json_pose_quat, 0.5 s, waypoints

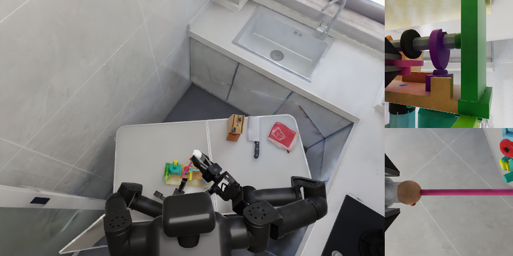R 309 -59 371, 79 60 -9, -41 64 65, 42. L 258 9 93, 89 -46 -2, 1 -3 100, 8. Camera 76 -20 1373, 35 -2 -93, -8 -100 0
{"right": {"position": [0.309, -0.059, 0.371], "rotation": [0.522, 0.024, 0.739, 0.425], "gripper": 0.042}, "left": {"position": [0.258, 0.009, 0.093], "rotation": [0.594, 0.614, 0.365, 0.371], "gripper": 0.008}}

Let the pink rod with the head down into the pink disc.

{"right": {"position": [0.293, -0.023, 0.402], "rotation": [0.621, -0.230, 0.668, 0.339], "gripper": 0.030}, "left": {"gripper": 0.006}}
